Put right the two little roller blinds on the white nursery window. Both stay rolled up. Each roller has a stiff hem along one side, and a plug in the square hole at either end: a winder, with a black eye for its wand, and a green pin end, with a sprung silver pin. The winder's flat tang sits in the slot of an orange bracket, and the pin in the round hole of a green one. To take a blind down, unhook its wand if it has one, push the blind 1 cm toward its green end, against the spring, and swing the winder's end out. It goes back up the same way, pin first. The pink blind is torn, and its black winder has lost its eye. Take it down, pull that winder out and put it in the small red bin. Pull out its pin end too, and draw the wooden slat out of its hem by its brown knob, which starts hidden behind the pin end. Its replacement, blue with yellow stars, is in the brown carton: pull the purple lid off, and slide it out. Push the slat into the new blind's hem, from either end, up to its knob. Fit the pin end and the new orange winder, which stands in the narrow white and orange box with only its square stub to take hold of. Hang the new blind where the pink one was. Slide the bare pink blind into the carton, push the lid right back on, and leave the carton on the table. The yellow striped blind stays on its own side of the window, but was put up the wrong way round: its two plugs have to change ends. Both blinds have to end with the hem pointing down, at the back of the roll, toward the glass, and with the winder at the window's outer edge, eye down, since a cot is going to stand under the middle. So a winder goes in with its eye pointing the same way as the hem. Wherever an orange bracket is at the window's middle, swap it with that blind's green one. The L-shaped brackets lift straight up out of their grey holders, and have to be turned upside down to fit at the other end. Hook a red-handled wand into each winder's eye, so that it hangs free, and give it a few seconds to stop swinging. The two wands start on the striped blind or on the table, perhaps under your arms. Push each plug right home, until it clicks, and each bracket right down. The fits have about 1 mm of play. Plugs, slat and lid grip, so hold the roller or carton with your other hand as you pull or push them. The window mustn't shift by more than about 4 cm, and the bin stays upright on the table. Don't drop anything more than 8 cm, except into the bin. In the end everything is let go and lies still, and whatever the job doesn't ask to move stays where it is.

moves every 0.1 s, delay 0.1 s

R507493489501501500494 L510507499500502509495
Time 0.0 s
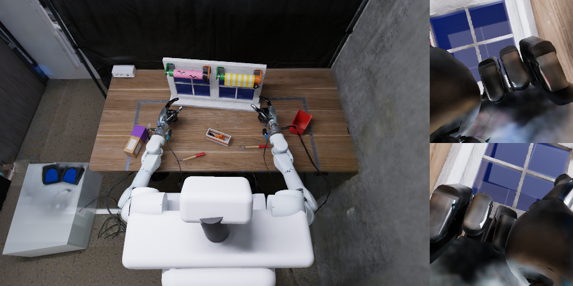C563 R548790461418487555453462421095e584767314 L445791458587478545471550581095e407767317

R514487478502501500494 L521515499500503519495
R518484472502502500493 L524517499501504524494
R517483472502502500495 L523517497502504526500
R514481473503501499493 L516515498504503528494
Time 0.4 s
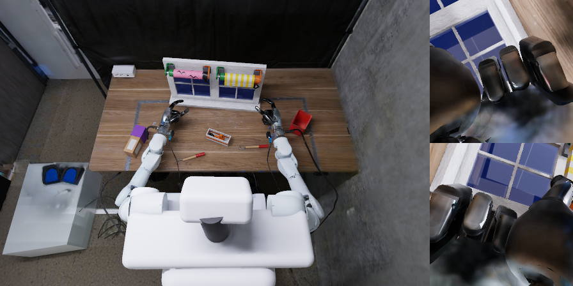C563 R553785453419485557451464421085e590766306 L452797458591503541461539583087e405765318

R515481474503501498495 L512513498505503529500
R515481475503501498493 L505508501507501529494
R514481476503501498495 L501504503509500530500
R514481477504501497493 L497497504511499530494
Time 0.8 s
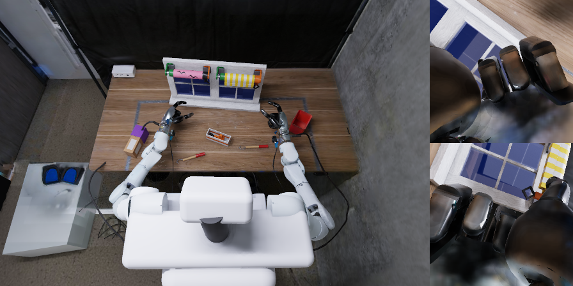C563 R559777443419485557449468420074e596763295 L454802458582538542451512586078e400761319

R514481477504500497495 L494490506513499529500
R513482478503500497493 L493481507515498528494
R512482478503501496495 L491475508516498528500
R511481478504501495493 L493467508518498527494
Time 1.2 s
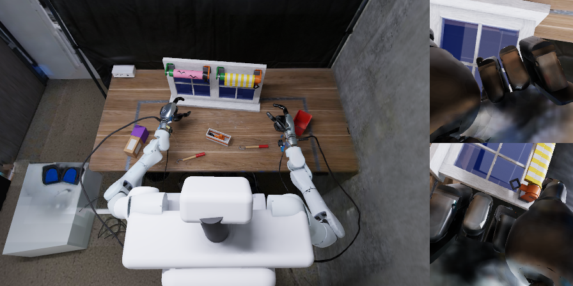C563 R564770434419486557447475419063e602758287 L450797461559560554452472583069e396758321

R510481478504500495495 L493461508519497526500
R509481478503500495500 L498455505520497525500
R509480478503500494500 L500450504521498524500
R507480477503499493500 L506446501523498523500
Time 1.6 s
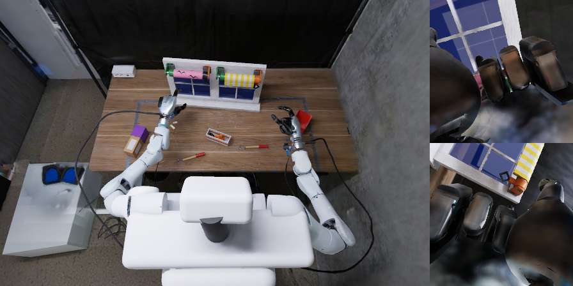C563 R568763426419488557445481418056e606753280 L447783464535560572464438570063e393755322

R506480478504499493500 L508444500524498523500
R505480478504498492500 L516445500524500522500
R504481478504498490500 L518445502524500521500
R503486483504499491500 L515468514515500513500
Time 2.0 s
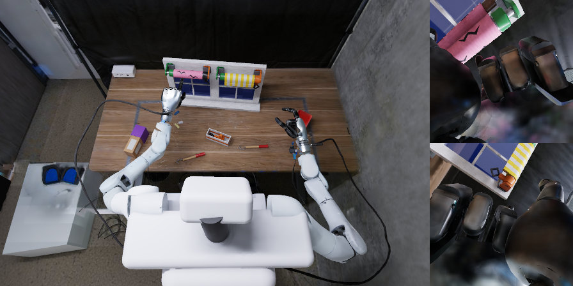C563 R570754416417495555445493417056e611744272 L452756464514536592494407537063e393753326

R503492489503499493500 L512490526507500506500
R502497495501499497500 L506501519503500503500
R500499499 L501501507
L499502501
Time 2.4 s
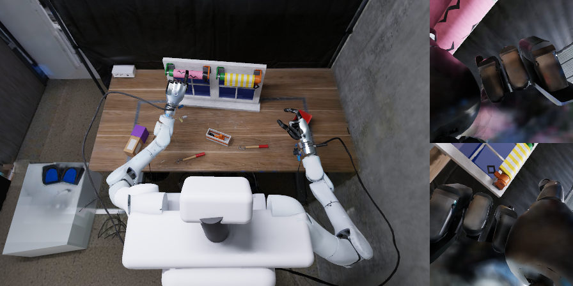C563 R571751412416500554446500416056e612741269 L456750471511526596502404526063e398753334

hold
hold
L502503506
L502505513
L502506517499499500500
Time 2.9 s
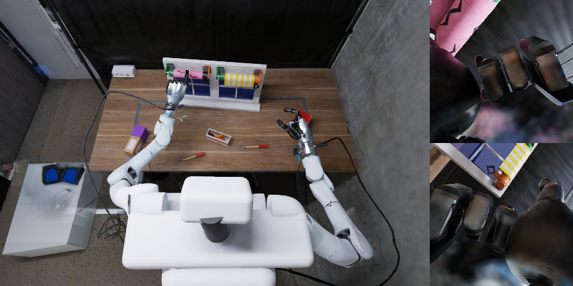C563 R571751412416500554446500416056e612741269 L456751472511526596503403526063e399753335

L500507517
L501506514
L500505512
L500503509
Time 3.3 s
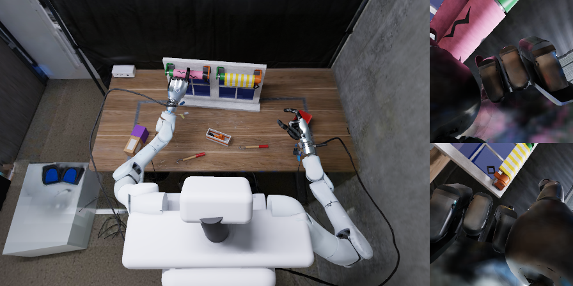C563 R571751412416500554446500416056e612741269 L457753478511527596502404527063e403753339

L500502507
L502501503500500500477
L504500500500500500477
L503500499500500500468
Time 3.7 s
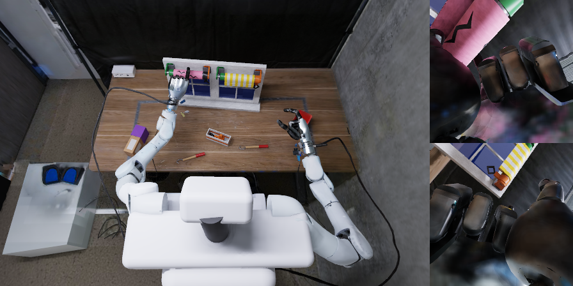C563 R571751412416500554446500416056e612741269 L457754480510527596502404527044e405753341

L502500499500500500476
L502500499500500500477
L502500499500500500477
L502501500
L502501500
L502501499
L502501499
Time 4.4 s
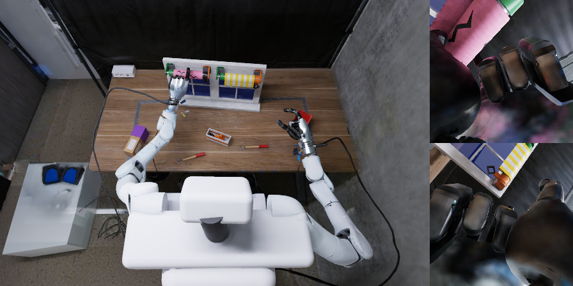C563 R571751412416500554446500416056e612741269 L457754480510527596502404527040e406753341

L502500499
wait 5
L500500500
L498499500500501501490
L495499500
L492499500
L493499501
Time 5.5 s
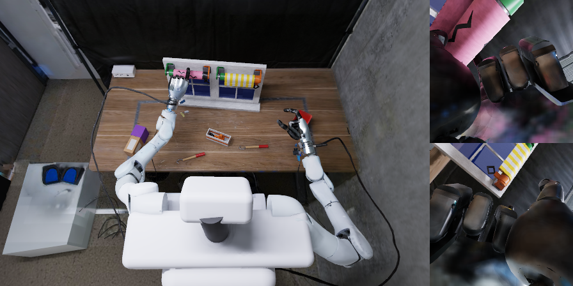C563 R571751412416500554446500416056e612741269 L457754480511527596503404527040e405752341

L491499502
L488499502
L489499502
L490499502
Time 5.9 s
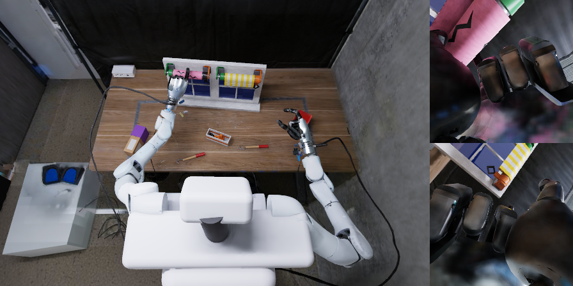C563 R571751412416500554446500416056e612741269 L456754480512527595504404527040e404752341

L490499502
L490499502
L490499502
L490499502
L490499502
L490499502
L490499502
L490499502
L490499502
L490499502
L490499502
L494499503
L497499503500499500490
L499499504
L501499504500500500490
L497499504
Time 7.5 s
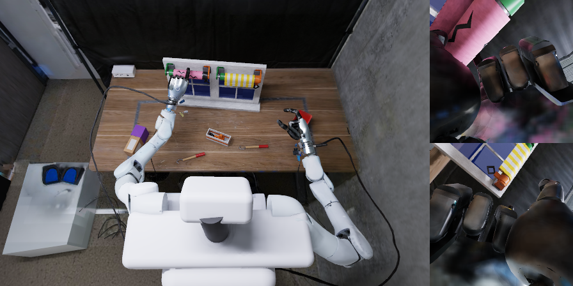C563 R571751412416500554446500416056e612741269 L457754480512527595504404527040e404752341

L494500503
L492500502
L490500502
L488500503
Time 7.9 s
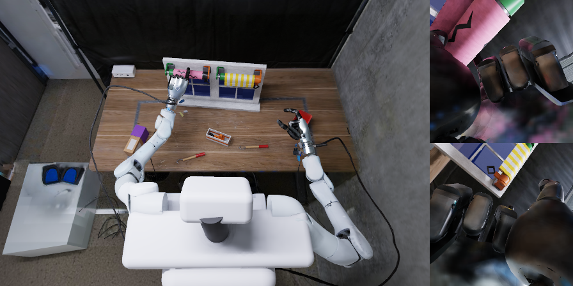C563 R571751412416500554446500416056e612741269 L457754481513527595504404527040e404752342

L487499504
L488499504
L488499504
L488499504
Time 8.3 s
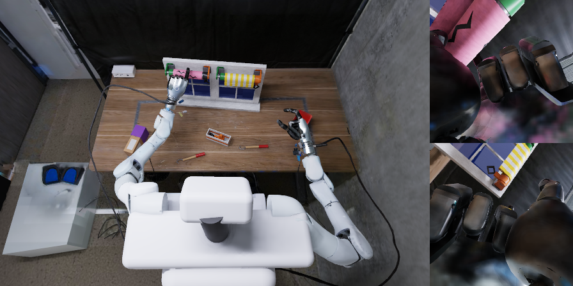C563 R571751412416500554446500416056e612741269 L457754480514527595505404527040e404751342

L488499504
L488499504
L488499504
L491499503
L494499502
L496499501
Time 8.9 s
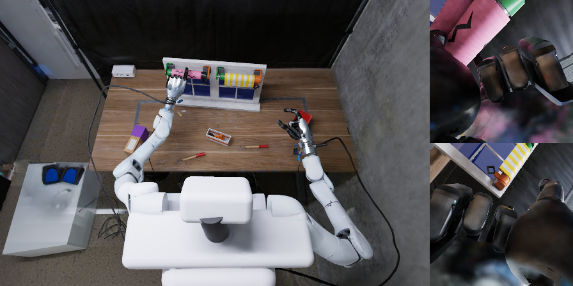C563 R571751412416500554446500416056e612741269 L455754481513527595504404527040e404751342

L497499501
L498499501
hold
hold
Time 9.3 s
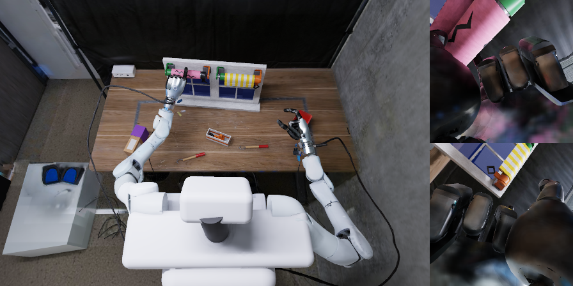C563 R571751412416500554446500416056e612741269 L454754481513527595504404527040e403751341

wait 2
L499499497500504499490
L499499493499508498490
L497500492499509499490
L499500492500510500490
L499501491500511501490
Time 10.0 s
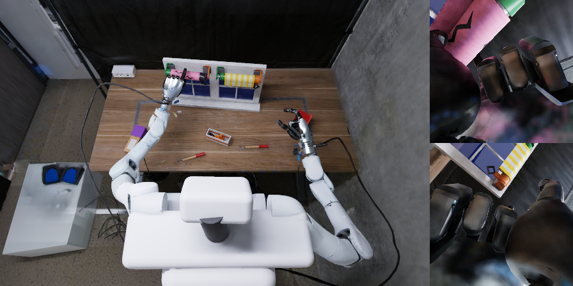C563 R571751412416500554446500416056e612741269 L454754479523528593505404527040e400749341

L499501491500511501490
L500501494500507500490
L503501497e502504498
L507501497e504507496
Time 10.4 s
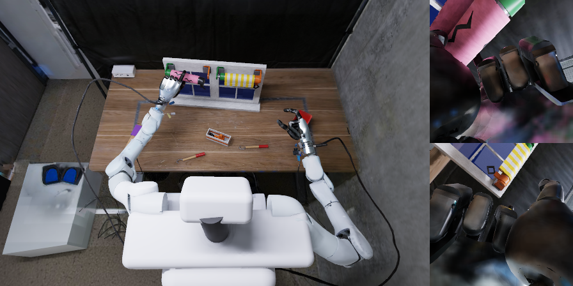C563 R571751412416500554446500416056e612741269 L453754476534528590509404526040e398747342

L508500497
L510500496
L510500496
L508500497
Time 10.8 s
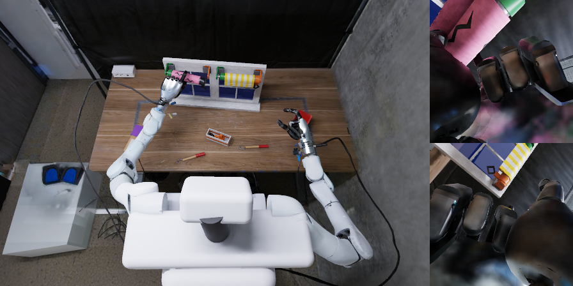C563 R571751412416500554446500416056e612741269 L455754475533528590508404527040e399748341

L506500498
L505500498
L505501498
L505500498
L504500498
L502500499
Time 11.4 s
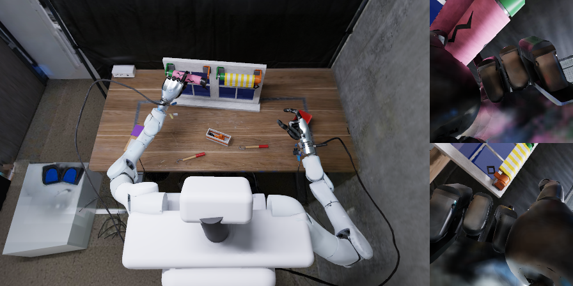C563 R571751412416500554446500416056e612741269 L456754475534528590508404526040e399749340

L501501499
hold
L513500496
L525500492
R483498505502493500500 L529507484495500498490
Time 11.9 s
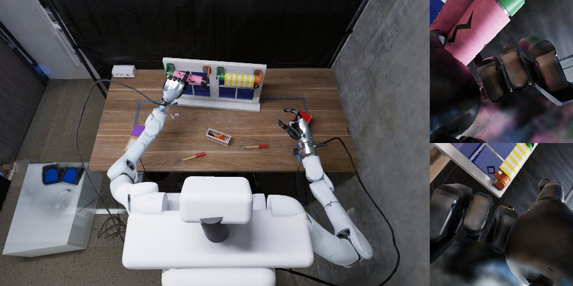C563 R571751412416500554446500416056e612741270 L458754474533528590509404527040e399749339

R467496510504486500500 L525514478491499495490
R457494512506482499500 L512529482482498492490
R455494512506480499500 L503540489474498489490
R457493510506481498500 L500545491470500489490
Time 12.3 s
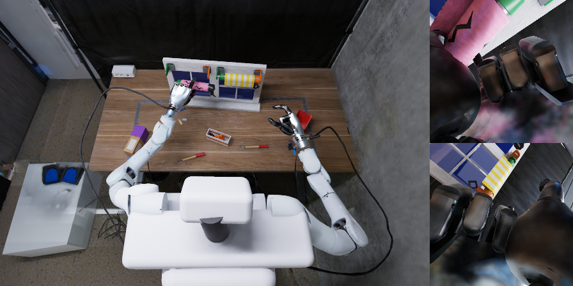C563 R557749416406498535465505406056e612745281 L465765468533544583500412547040e397753333

R461492509507482496500 L504545489470502488490
R465492506506483495500 L508542483471504488490
R468493505506484495500 L512541477471506489490
R470494502506484494500 L516533470472508489490
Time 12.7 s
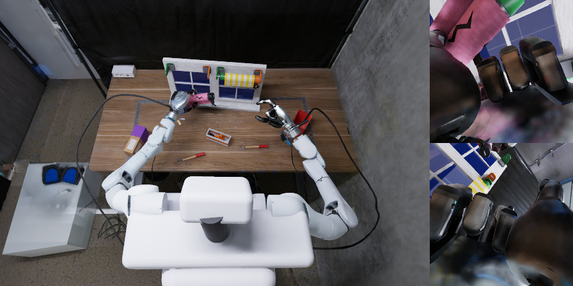C563 R541747418400503509492515401056e610749298 L467786463545570555489443582040e394752329

R472495501506485494500 L520527465472509488490
R475495500506486493500 L524516458474511487490
R475497499506486492500 L526508453475513486490
R478498499506488492500 L526495451477515486490
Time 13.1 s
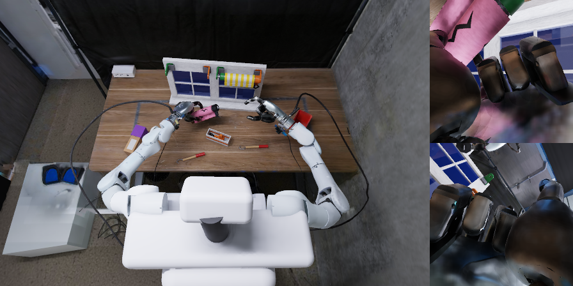C563 R530745417402513487515522404056e607751311 L475797447564575515495484599040e391750327

R480499498505489492500 L525487451480516487490
R482501497504490492500 L521477454483516487490e497497498
R483502497504491493500 L519471456485516487490e499499500
R484503496504493494500 L512466463489515487490
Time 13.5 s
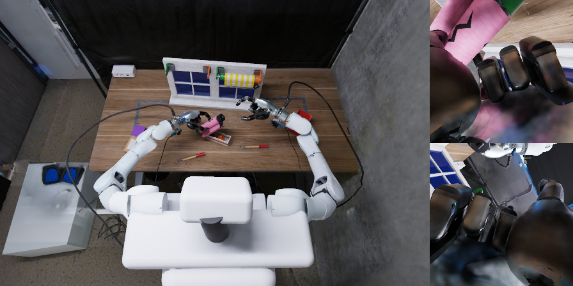C563 R523746416406524475531525408056e604750321 L484794428575563481515512598040e389748326

R484504495503494494500 L509465467492515488490
R484505494502496496500 L503465475494514490490
R483505494502497498500 L501465479496513490490
R480507492 L500475487498509493490
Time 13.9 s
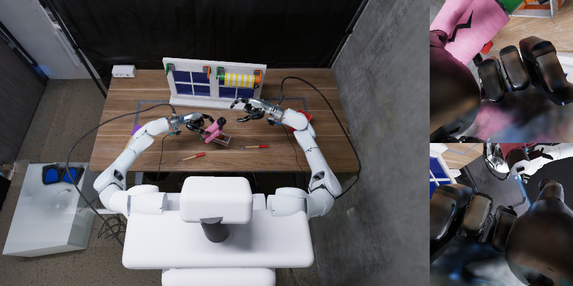C563 R516748414411534468541527413056e602749326 L488779412577543453541522588040e389747328

R478506491 L500486493500505496490
R485505493 L500494497
R494503496 L501497499
L501498500
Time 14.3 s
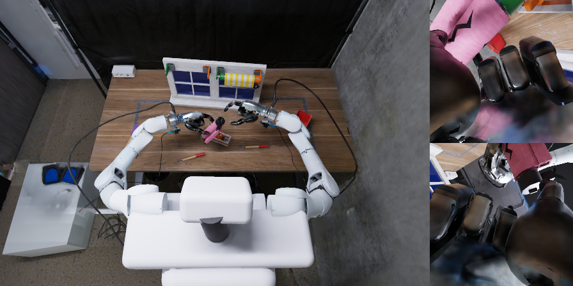C563 R510750412412534467543527414056e601751325 L488774409576539448548521585040e389747330

L501497500
L501497499
L501497499
L501498499
hold
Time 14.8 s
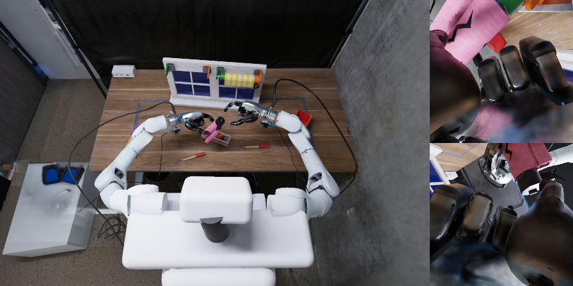C563 R510750412412534467542527414056e601751325 L488774409576538448548520585040e389747330

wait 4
R493502498
R486505496
R483507493500500499500
R484508493
R486506494
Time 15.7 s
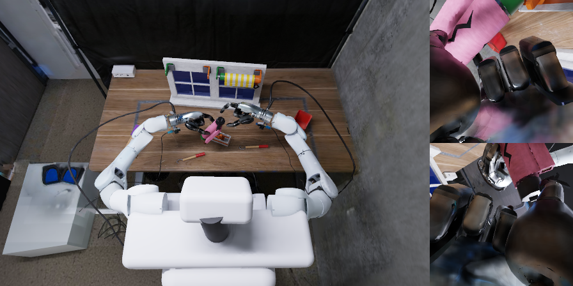C563 R505751410412535468542527413056e600752324 L488774409576538448548520585040e389747330

R488505495
R492503496
R495502497
R497500498500500500483
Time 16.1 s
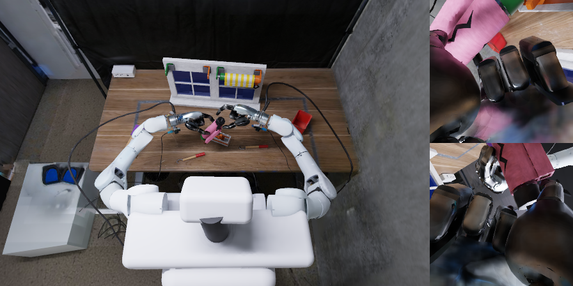C563 R501753409412535468542527413056e599754323 L488774409576538448548520585040e389747330

R497498499500500500483
R499499499500500499470
R500500500500500499476
R501500500500500500480
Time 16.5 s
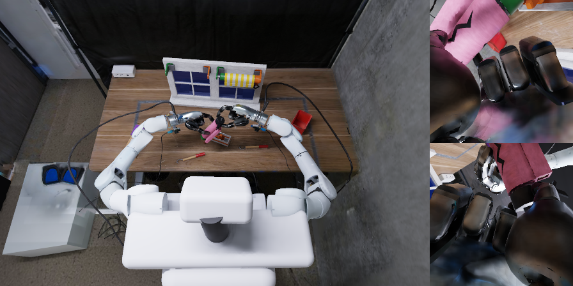C563 R500752408412535468542527413036e599753323 L488773409576538448548520585040e389747330

R501500500500500500480
R501500500500500500480
R501500501
R500500501
R500500500
hold
R506489500
R512478500
R515470500
R515470501 L498501501
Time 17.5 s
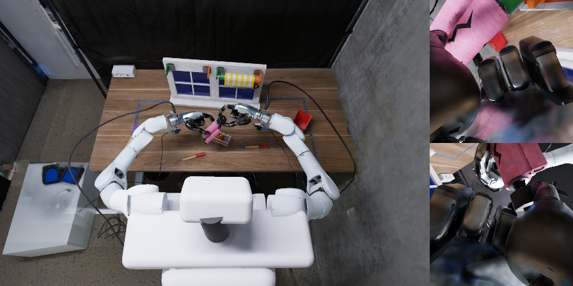C563 R503748408412535467543526413036e602751323 L488773409576538448548520585040e389747330

R522475506500502497490 L499501501
R530479512500504495490
R538496524499508492490
R542513531497511489490
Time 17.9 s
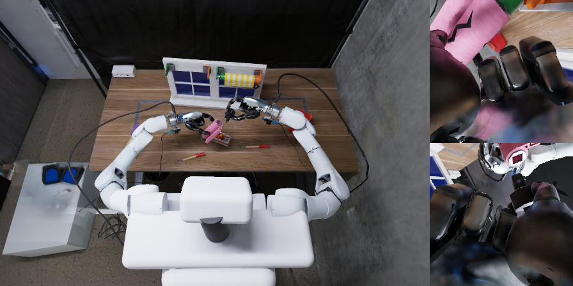C563 R513739412412538471540524411036e608744321 L488773409576538448548520585040e389747330

R545524533496512487490
R545525531497512488490
R546525529497512488490
R547525528497512489490
